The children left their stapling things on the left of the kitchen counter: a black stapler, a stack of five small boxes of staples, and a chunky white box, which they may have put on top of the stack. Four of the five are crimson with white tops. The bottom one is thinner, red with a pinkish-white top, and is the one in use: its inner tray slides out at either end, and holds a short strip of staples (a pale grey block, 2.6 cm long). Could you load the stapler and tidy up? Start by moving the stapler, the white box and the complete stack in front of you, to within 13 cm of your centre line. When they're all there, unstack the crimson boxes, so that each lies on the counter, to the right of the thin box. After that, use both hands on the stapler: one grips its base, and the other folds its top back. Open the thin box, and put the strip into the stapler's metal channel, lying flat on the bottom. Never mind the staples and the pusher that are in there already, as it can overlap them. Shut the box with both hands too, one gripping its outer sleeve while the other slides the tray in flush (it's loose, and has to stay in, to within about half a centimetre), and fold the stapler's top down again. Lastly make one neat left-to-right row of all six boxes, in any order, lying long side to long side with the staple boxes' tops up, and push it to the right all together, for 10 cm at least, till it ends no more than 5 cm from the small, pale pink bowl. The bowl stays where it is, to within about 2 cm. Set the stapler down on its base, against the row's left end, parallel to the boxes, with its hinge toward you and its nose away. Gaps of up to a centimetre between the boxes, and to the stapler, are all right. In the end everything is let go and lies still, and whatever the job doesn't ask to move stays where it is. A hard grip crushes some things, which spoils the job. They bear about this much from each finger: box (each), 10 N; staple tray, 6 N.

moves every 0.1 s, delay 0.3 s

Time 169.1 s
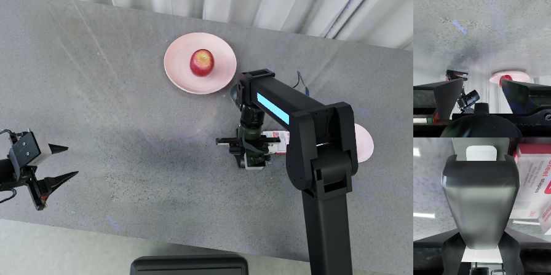C570 R539677294502584445600500502033 L433643285567562541448500585061

R501500500500500500513
R500500500500500500508
hold
hold
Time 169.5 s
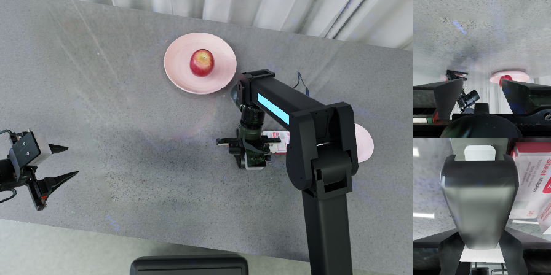C570 R539677294502584445600499502041 L433643285567562541448500585061

hold
R498497495504500501500
R499493490509500501500
R499489489517500502500
R500488488522500502500
R500488487523502502514
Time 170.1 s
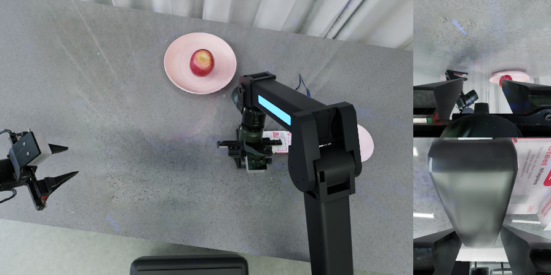C570 R540676291503584446600498503045 L433643285567562541448500585061

R500489488524503502514
R502488488524504501508
R502488488524505501500
R502487488524505501500
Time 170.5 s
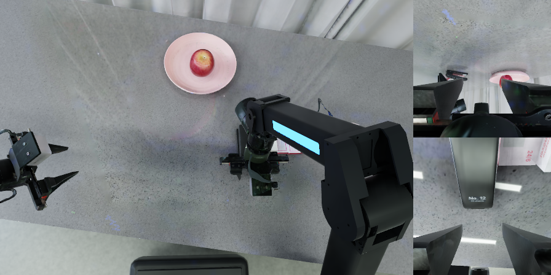C570 R540671282502594467600499502054 L433643285567562541448500585061

R502487490522505501500
R500491497516503501500
R500492499513503501500
R500492497513503501500
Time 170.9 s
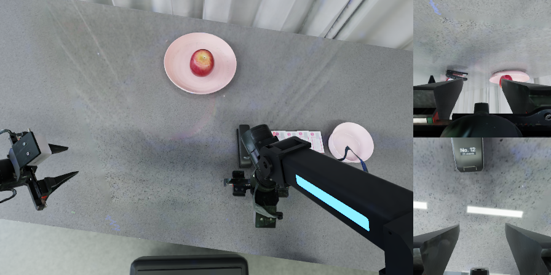C570 R542666273502600493600498497059 L433643285567562541448500585061

R500491497512503501500
R499493499511502501500
R498494501509502501500
R498494501508502501500
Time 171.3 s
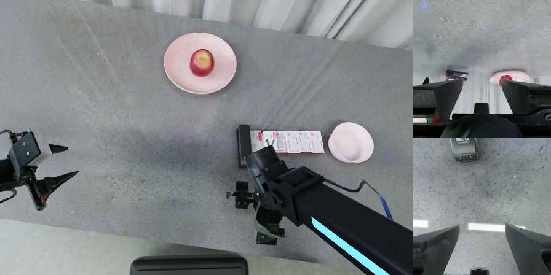C570 R543664268503600509600498493059 L433643285567562541448500585061

R498494501509502502500
R499494500509501502500
R498493501508501501500
R497494504506501501500
